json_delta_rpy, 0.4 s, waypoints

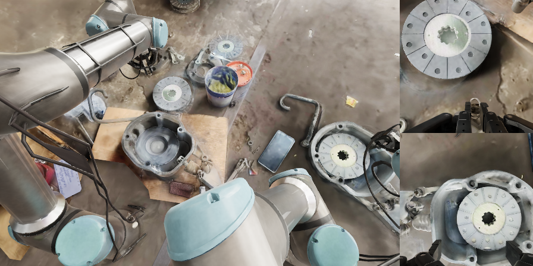R 237 -511 178, 13 -15 -98, 78 63 0, 87. L 640 267 64, -13 -6 -99, -48 88 1, 16. Camera 78 5 744, 37 4 -93, 3 -100 -3

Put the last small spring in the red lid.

{"right": {"position": {"x": 0.1, "y": 0.0, "z": 0.2}, "grip": 1.00}, "left": {"position": {"x": 2.6, "y": -6.1, "z": 6.9}, "rotation": {"roll": 0.0, "pitch": -0.1, "yaw": -0.9}, "grip": 0.00}}
